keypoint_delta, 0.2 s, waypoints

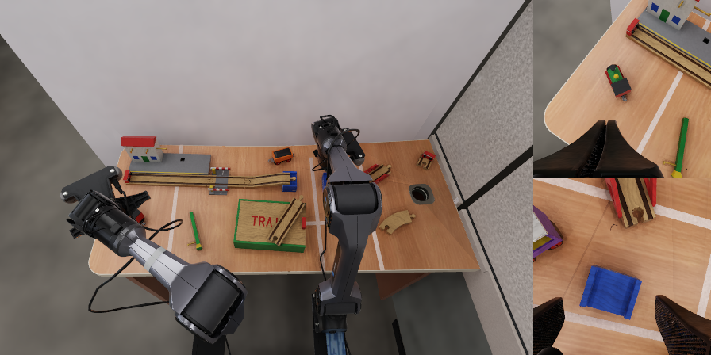R 200 842 508, 25 97 1, 29 -6 -96, 75. L -348 702 312, -26 88 39, 83 0 56, 1. Camera 921, 0 86 50, 100 0 0

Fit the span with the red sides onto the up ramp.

R514504497475506496544489525 L500500500504500503496500498
